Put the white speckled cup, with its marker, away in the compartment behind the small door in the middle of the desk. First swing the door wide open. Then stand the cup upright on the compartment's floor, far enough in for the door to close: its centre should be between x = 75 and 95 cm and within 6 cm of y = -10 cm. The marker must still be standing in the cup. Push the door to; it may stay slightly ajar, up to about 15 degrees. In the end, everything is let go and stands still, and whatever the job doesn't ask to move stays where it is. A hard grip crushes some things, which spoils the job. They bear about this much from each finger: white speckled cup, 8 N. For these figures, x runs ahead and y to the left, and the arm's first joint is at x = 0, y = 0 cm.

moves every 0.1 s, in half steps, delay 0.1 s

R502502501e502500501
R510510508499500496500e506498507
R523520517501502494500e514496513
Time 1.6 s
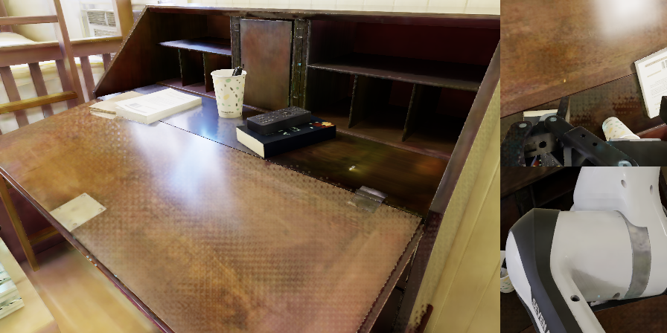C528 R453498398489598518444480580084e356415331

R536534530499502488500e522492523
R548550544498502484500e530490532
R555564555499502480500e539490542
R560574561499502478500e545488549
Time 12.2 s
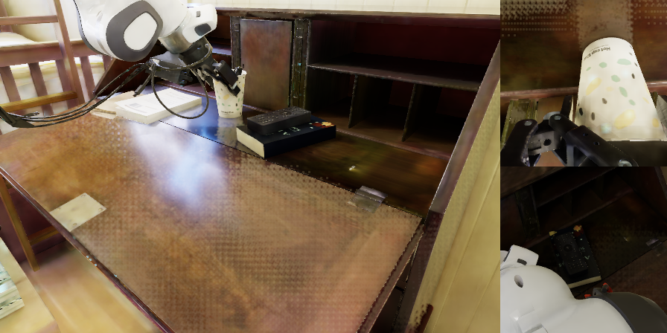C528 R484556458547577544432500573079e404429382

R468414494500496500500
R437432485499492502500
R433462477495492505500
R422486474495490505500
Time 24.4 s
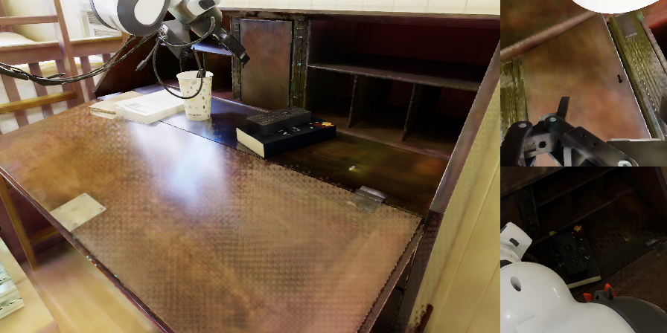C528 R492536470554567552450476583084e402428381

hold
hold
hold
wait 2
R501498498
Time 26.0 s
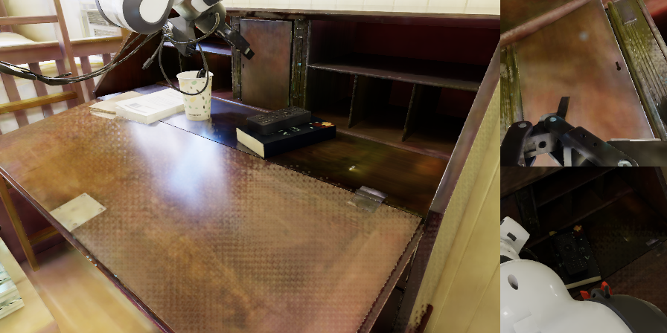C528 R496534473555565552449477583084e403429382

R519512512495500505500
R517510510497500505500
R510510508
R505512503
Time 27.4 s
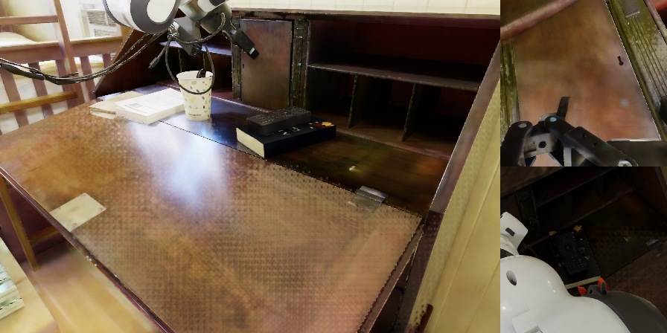C528 R498534474555565552449477583084e404430383

R502508500
R502508500
R502508500
R502506500
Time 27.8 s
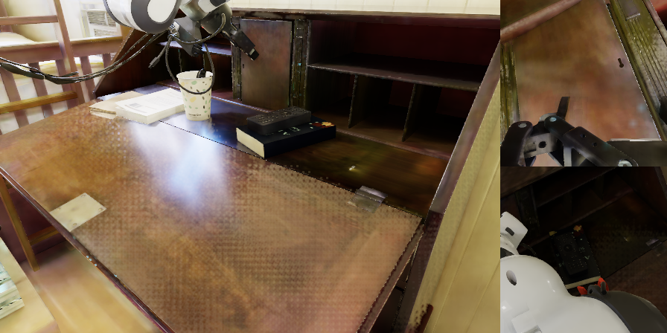C528 R498535474554566552449477583084e404430383

R502504500
hold
hold
hold
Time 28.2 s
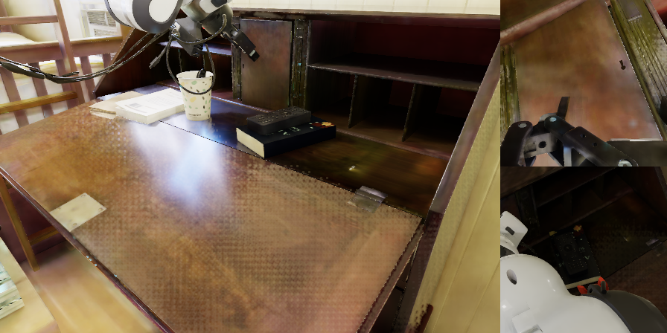C528 R498535474554567551450477583084e404430383

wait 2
R503498495
R508498490500502500500
R515498486
R517498486500504500500
R518498483
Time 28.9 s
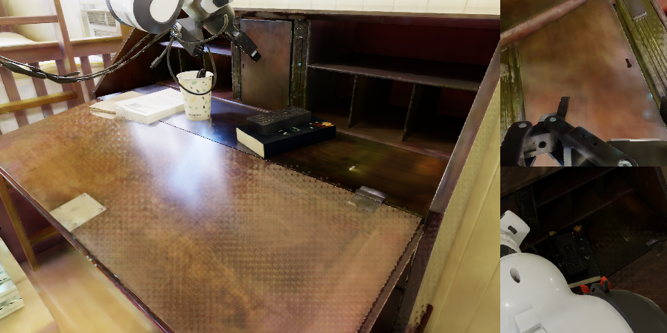C528 R499535473554567551450477584084e405430383

R523498478
R520498470500506500500
R518498463
R503498444500506498500
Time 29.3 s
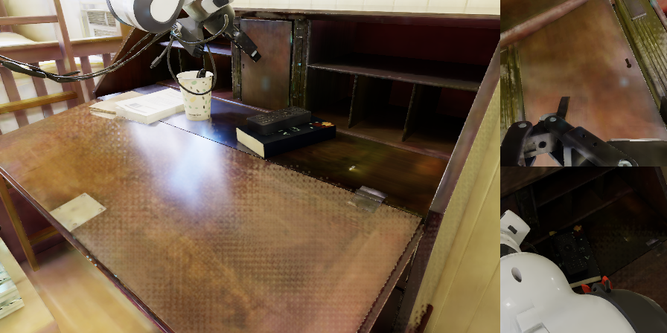C528 R499535473554567551451476584084e405430383

R487498423500508498500
R474498395500510498500
R463498375500512498500
R471498382498510500500
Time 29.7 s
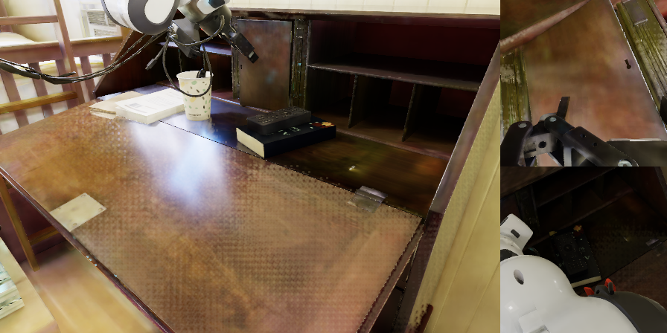C528 R496536468555567550451477584084e403428381

R462496402500508500500
R453492425500504500500
R464488472502500500500
R472484513
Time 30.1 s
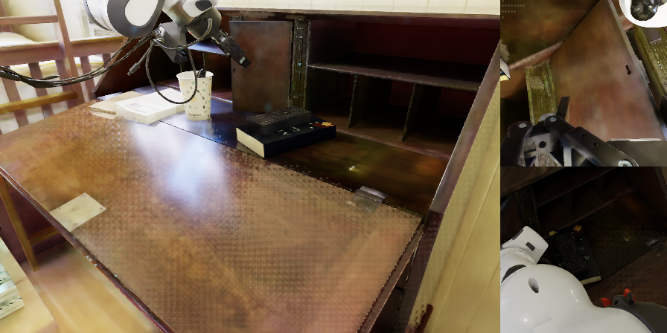C528 R492538458555568548453478586084e401426377

R493482537504496499500
R511484545
R524488521504502499500
R530494497
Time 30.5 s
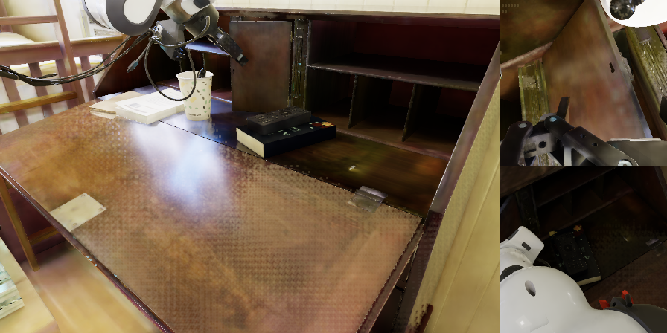C528 R493535463555567550451477584084e401425377

R518500463498506499500
R505500435494504499500
R495496415489502499500
R485492399483498498500
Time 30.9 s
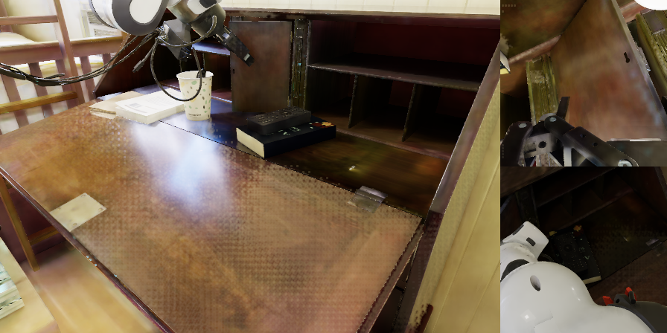C528 R496536458556568547454479586084e401425376

R483486405485498498500
R487480398483498498500
R493478395481498498500
R496478400481498498500
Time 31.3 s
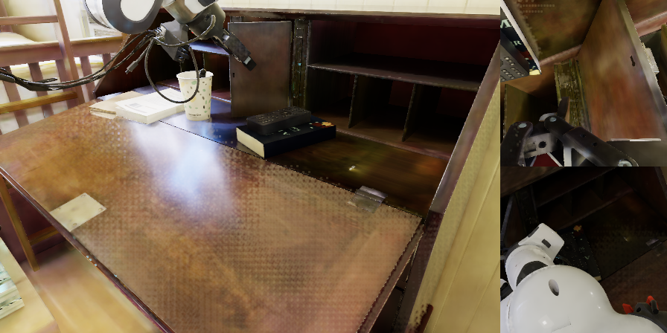C528 R497536446557571542454486587084e399423372

R506478400481498498500
R515478402481498498500
R517480409484498500500
R525482418484498500500
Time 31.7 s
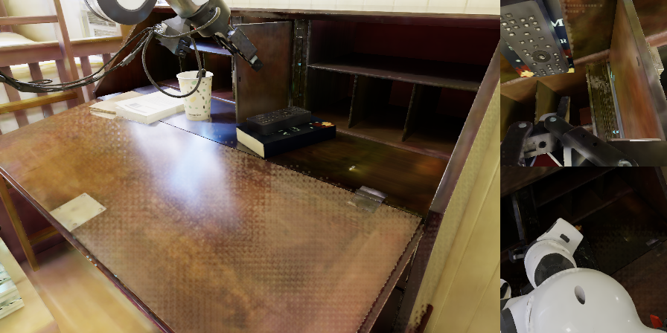C528 R502535433557574535454493589084e397420368

R533482426484496500500
R501484430487498499500
R469484431492498500500
R429488445494496499500
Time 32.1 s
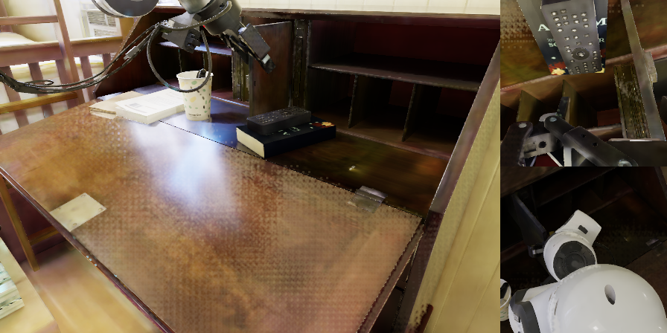C528 R506535423557576530455499589084e395419364

R398492455496494501500
R383496477498490500500
R378498499500488500500
R384498512500484498500
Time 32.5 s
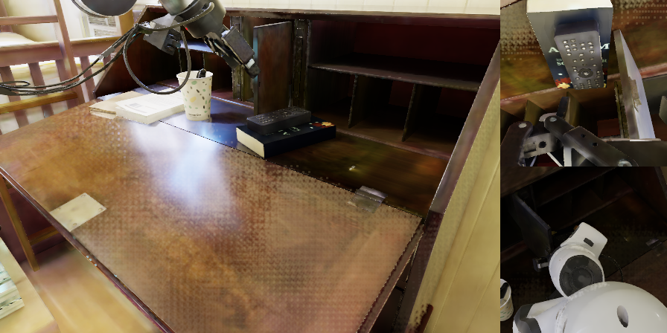C528 R494537419554579530452500588084e390417362

R386500522500484498500
R389502525501484498500
R397500523501484498500
R399504525501482496500
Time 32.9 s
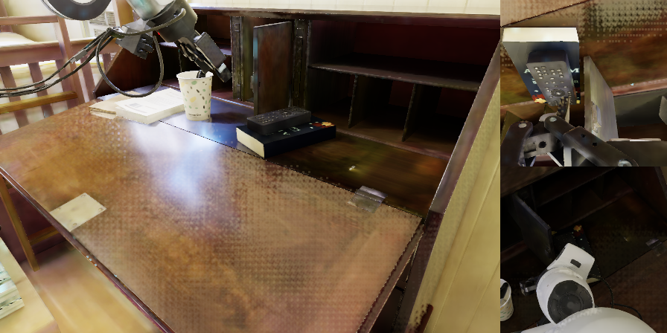C528 R480540424550580533445500584084e385415361

R402506528503482495500
R408506529503482495500
R410508535503482495500
R416510537503482495500
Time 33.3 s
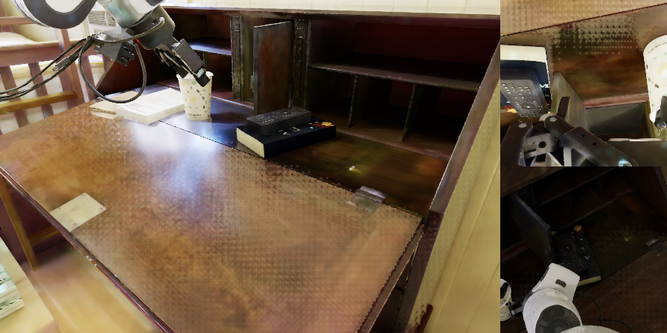C528 R468544429546580537438500578084e383415362

R423510538503482495500
R442506525503486495500
R453506520503490495500
R461506518503490495500
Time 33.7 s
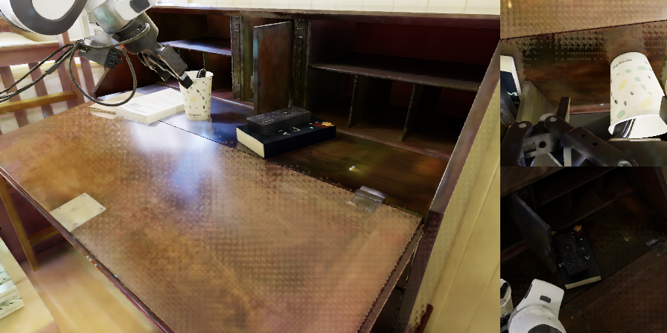C528 R459546435543581541432499574084e383415364

R464506519505490495500
R467506516505492495500
R470506513503492495500
R472504513503494495500
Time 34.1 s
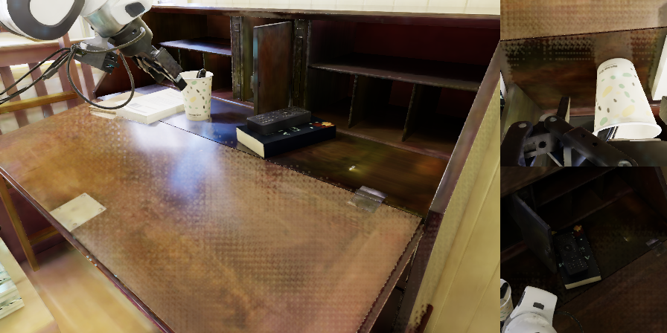C528 R455548437542580542430499571084e384416365

R474500511503494495500
R476498510505494495500
R478498510505494495500
R481498507503496495500
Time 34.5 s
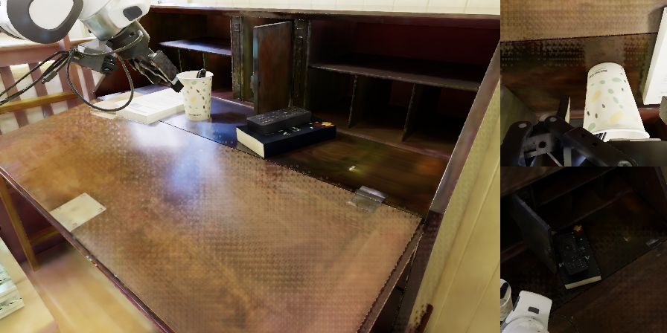C528 R453549439541580543428499569084e384416367

R483496504503496495500
R486494501503498495500
R490492500505498495500
R491492498505498495500
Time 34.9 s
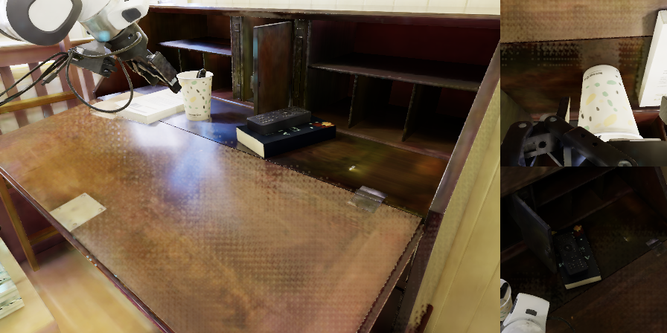C528 R451550440540580544427499569084e385416367

R491492498503498495500
R491492498503498495500
R491490498503498495500
R491490498503498495500
R491490498503498495500
R491490498503498495500
R491490498503498495500
R491490498503498495500
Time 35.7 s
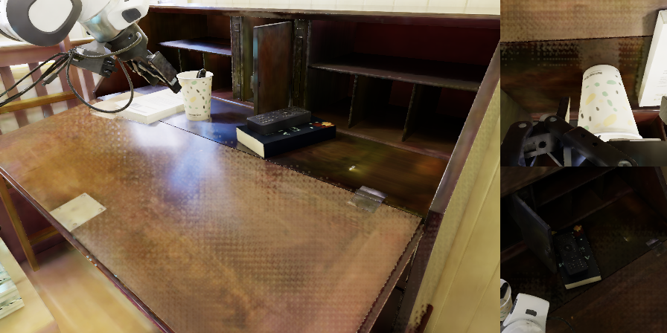C528 R451550440541580544427500568084e385416367

R491492496
R493494496
R497496495
R501494496
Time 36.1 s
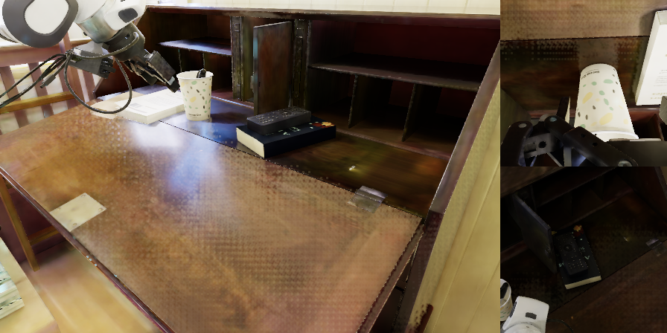C528 R450549440541579545426500568084e385416368

R501494498
R501494498
R501494498
R501494498
R501494498
R501494498
R501496496
R499496496
R499496496
R500496498
R500496498
R514510513
R528522528
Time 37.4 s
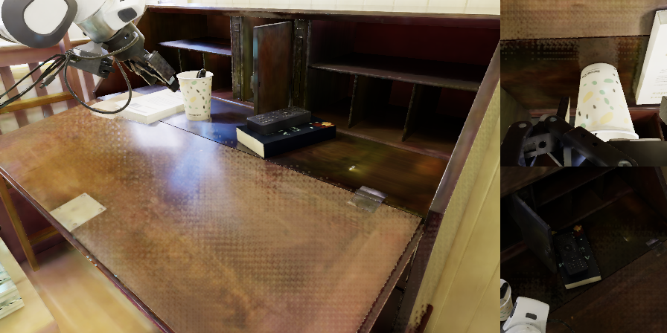C528 R450549440542579545426500568084e385417368

R542534543
R550544552
R544542547
R544538545502502500500
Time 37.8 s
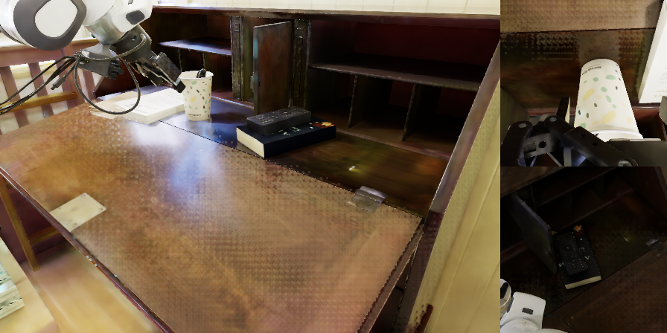C528 R454551444542579545426500568084e389419371

R541530541
R539524540504500499500
R531520534
R528518530
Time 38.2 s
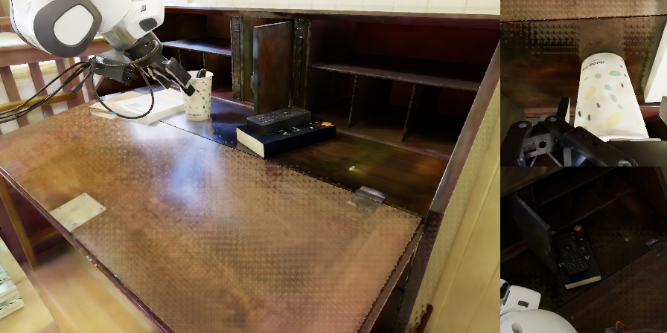C528 R458554449543578546427500568084e393421375

R527516526501500498500
R527516524
R525516525
R525516525502500500500
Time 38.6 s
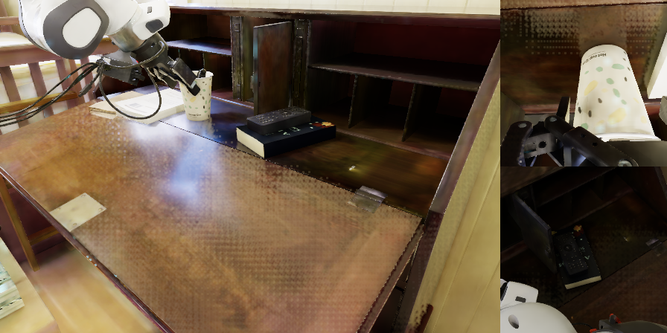C528 R461554451543577546427500568084e395423377

R522516523
R519514518
R516514515
R513514511
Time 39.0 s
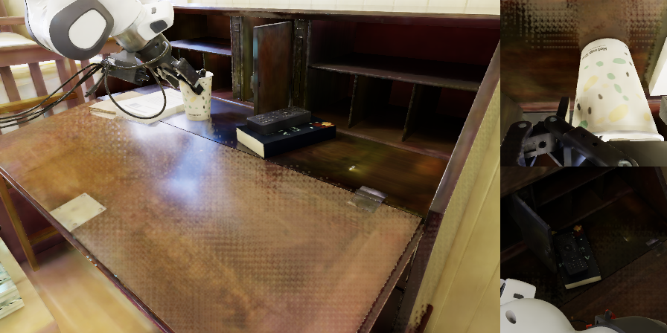C528 R462554453544577547427500568084e396424378

R511514510
R511514510
R510514508
R510514508
R510514508
R510514508
R510514508
R510512508
R508510506
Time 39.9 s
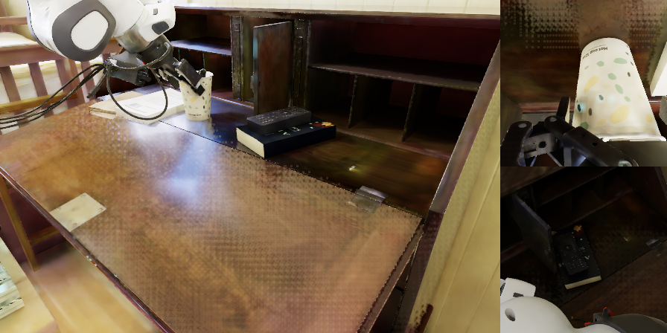C528 R463555453544577547427500568084e397424379

R505506505
R503502503
hold
hold
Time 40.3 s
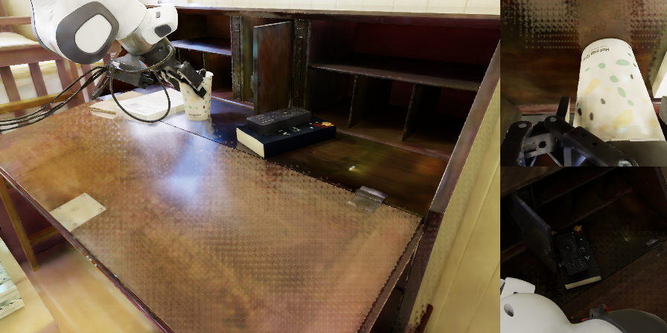C528 R463556454544577547427500568084e398425380

hold
hold
hold
R500500498502500500495
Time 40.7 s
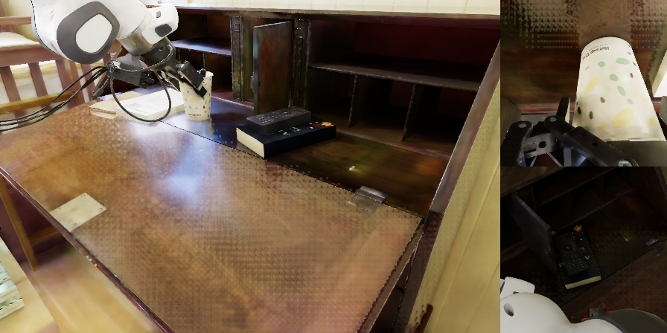C528 R463556454544577547427500568084e398425380

R500500498502500500495
hold
hold
hold
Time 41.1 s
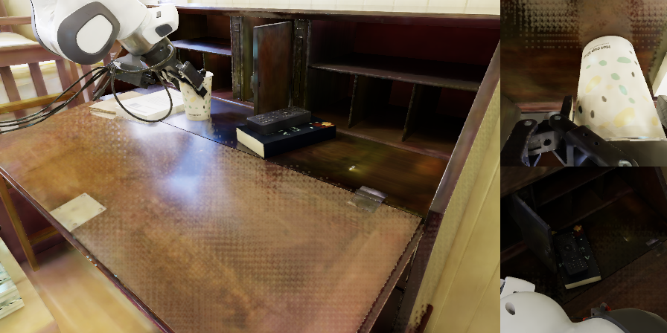C528 R464556454544576547426500568079e398425380

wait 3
R496500499
R496500499
R495456497
R493414496
R521416503
R547434505500502500500
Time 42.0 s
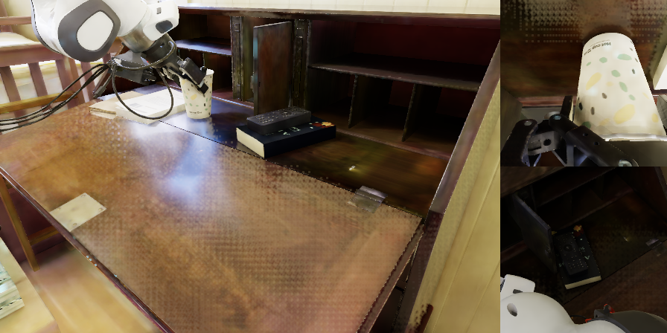C528 R465550455545575549427500568079e397424378

R561460506
R577484512
R585498520499502502500
R589504527500504502500
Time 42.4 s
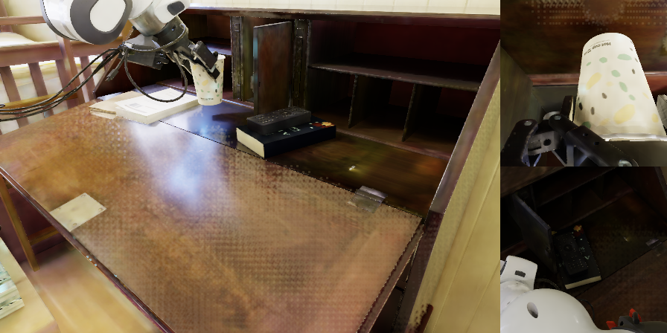C528 R475544455546574549427501568079e397423375

R593510537
R589512544502502501500
R583512545
R563512538
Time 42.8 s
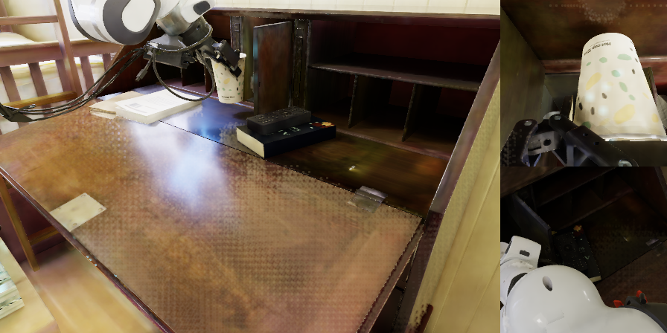C528 R488545458548573549428501569079e404426376

R552512535
R542510535500498502500
R535506535
R530506532
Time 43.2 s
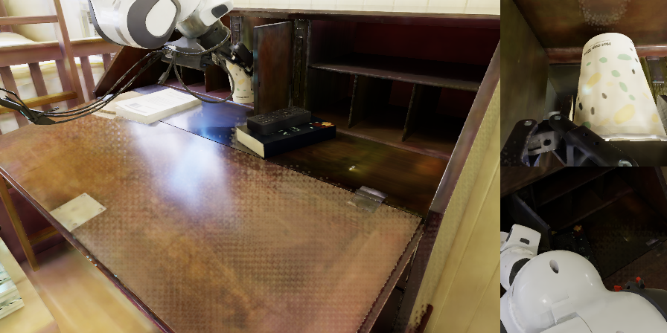C528 R495546462548572550427501569079e409430377

R527506526
R522506523
R520506522
R519506520499500502500
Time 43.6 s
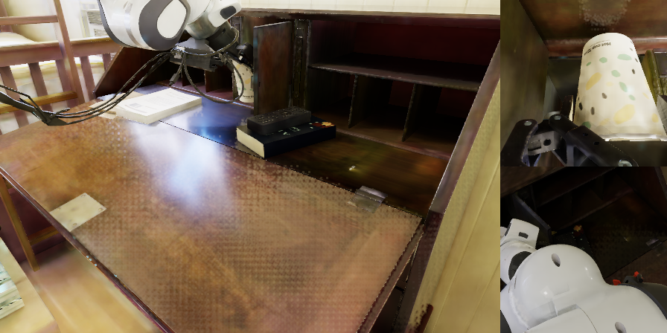C528 R498546464549571551427500569079e411432378

R519506520
R514506517
R510504514
R507504511
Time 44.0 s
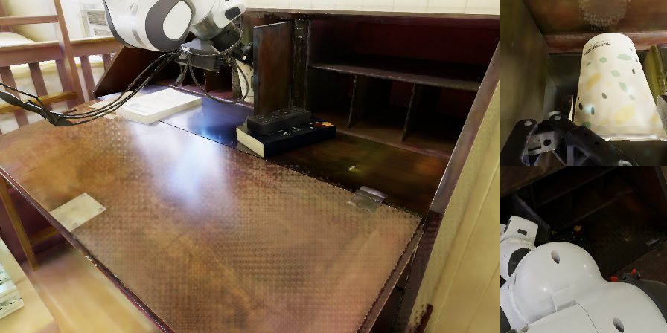C528 R500546466549571551428500569079e412433379

R504502509
R502502508
R502504508
R501504506
R501504506
R501504506
R502502508
R500502508
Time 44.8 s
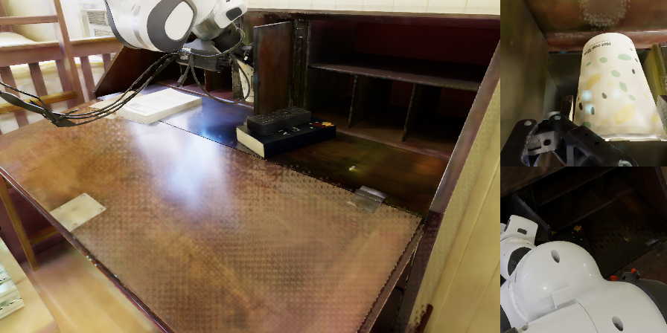C528 R501547466549571551427500569079e413434379

R500502508
R499502506
R499502504
R499502504
R499502504
R499502504
R499502504
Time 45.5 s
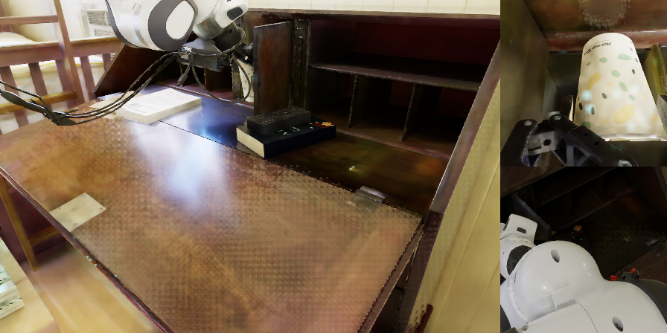C528 R501547466548571551427500569079e413434379

R499502504
hold
hold
hold
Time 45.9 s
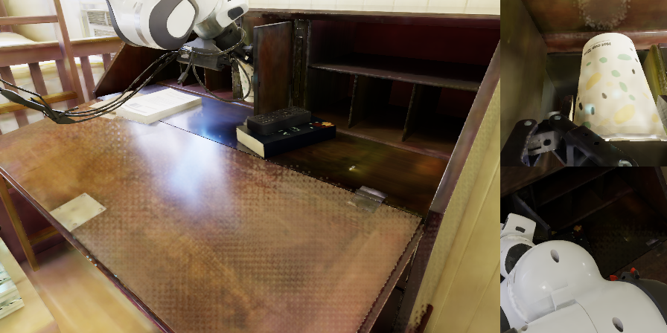C528 R501547467548572550427500569079e413434379

hold
R521500519500498502500
R537498534499496502500
R542498535
R544502537
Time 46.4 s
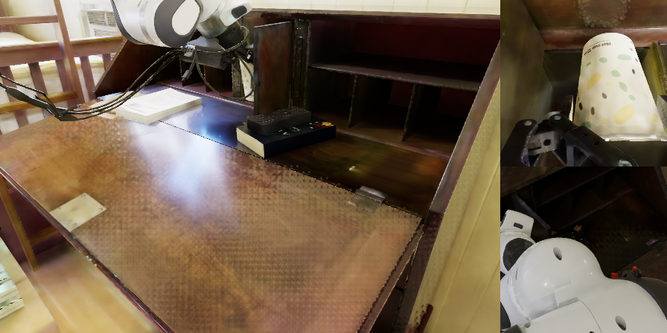C528 R504546470546573550426500568079e414435379

R538510538500498502500
R532514537
R526514531
R519518520
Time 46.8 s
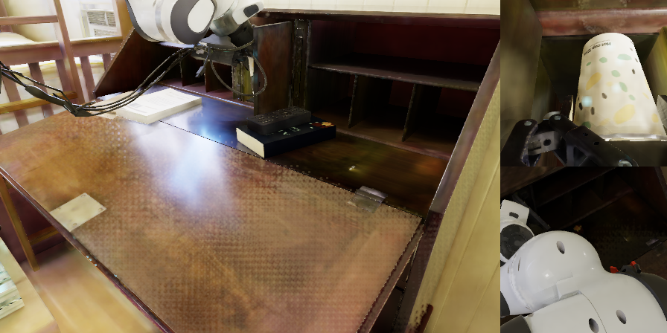C528 R508547474545573550426499567079e417438380

R511520512
R506522507
R503522503
R501522504
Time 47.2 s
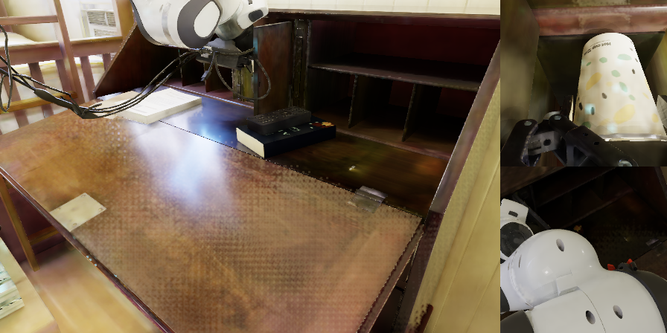C528 R509550475545574550426499567079e419441381

R501522504
R503516503
R503508503
R503502503
